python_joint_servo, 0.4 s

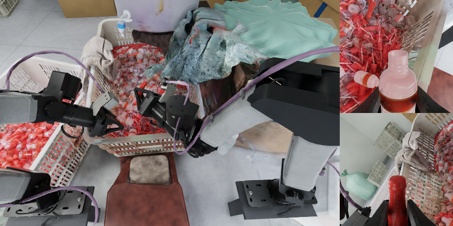R joints 63 113 41 70 24 51, 278 78 509, 77 64 -3, 39 -51 -77, 18. L joints -13 76 27 -15 44 31, 215 154 423, 14 -75 -64, -85 -43 32, 29. Camera -77 13 912, 56 -5 -82, -4 -100 3
right.servo_j([1.106, 1.978, 0.723, 1.221, 0.418, 0.896])
right.gripper.move(0.018)
left.servo_j([-0.228, 1.334, 0.477, -0.264, 0.776, 0.544])
left.gripper.move(0.029)

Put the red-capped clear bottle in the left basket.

right.servo_j([1.119, 2.026, 0.737, 1.270, 0.432, 0.866])
right.gripper.move(0.000)
left.servo_j([-0.226, 1.328, 0.478, -0.279, 0.799, 0.552])
left.gripper.move(0.000)
